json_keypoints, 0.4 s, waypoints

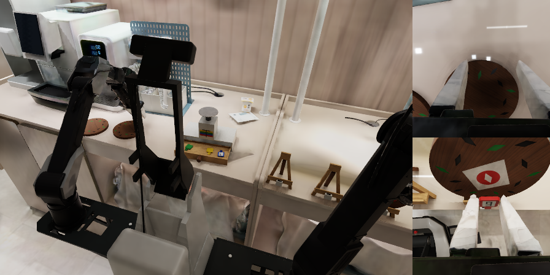R 305 -550 96, 63 -4 -77, -5 -100 1, 25. L 526 416 54, 40 -4 -92, -10 -99 0, 64. Camera -317 -201 652, 76 26 -59, 32 -95 0
{"right": {"points": [229.1, -545.5, 189.1, 305.9, -527.7, 95.9, 303.7, -572.7, 96.4]}, "left": {"points": [478.2, 421.2, 164.5, 521.4, 374.0, 54.5, 530.0, 458.0, 54.2]}}

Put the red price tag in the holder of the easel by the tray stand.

{"right": {"points": [234.1, -546.3, 172.4, 311.0, -530.6, 79.4, 308.8, -569.9, 79.4]}, "left": {"points": [487.0, 434.2, 156.3, 529.7, 389.6, 45.1, 534.6, 473.9, 45.2]}}
